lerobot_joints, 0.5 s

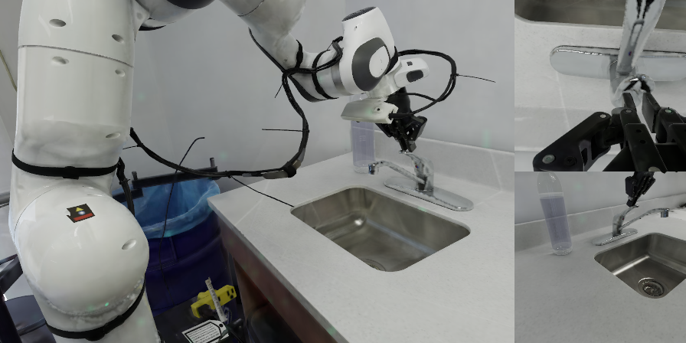R joints 12 19 -4 -107 -6 151 14, 723 104 154, 42 -1 -91, 0 100 -1, 15. Camera 44 -414 416, 42 85 -33, 86 -49 -15
{"j1.pos": 12.2, "j2.pos": 19.1, "j3.pos": -3.7, "j4.pos": -107.3, "j5.pos": -6.1, "j6.pos": 151.0, "j7.pos": 14.0, "grip.pos": 18}

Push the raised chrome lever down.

{"j1.pos": 11.2, "j2.pos": 16.8, "j3.pos": -3.2, "j4.pos": -112.1, "j5.pos": -5.2, "j6.pos": 154.0, "j7.pos": 11.7, "grip.pos": 17}
